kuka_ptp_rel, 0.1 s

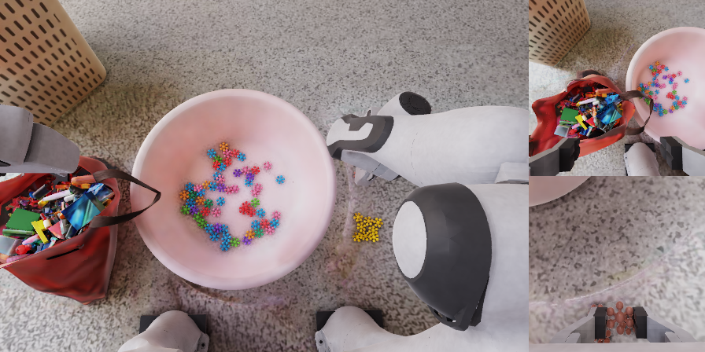R joints -1 23 -5 -138 20 155 -56, 472 -286 54, -5 11 -99, 97 -23 -8, 24. L joints 7 -39 9 -139 7 101 58, 330 341 442, -1 2 -100, -1 -100 -2, 77. Camera 190 -10 871, 27 -1 -96, -2 -100 0

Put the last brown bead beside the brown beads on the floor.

R: PTP_REL {A1 -0.36, A2 0.88, A3 0.46, A4 0.25, A5 0.27, A6 0.80, A7 -0.31}
R: GRIP(19.6)
L: GRIP(77.4)
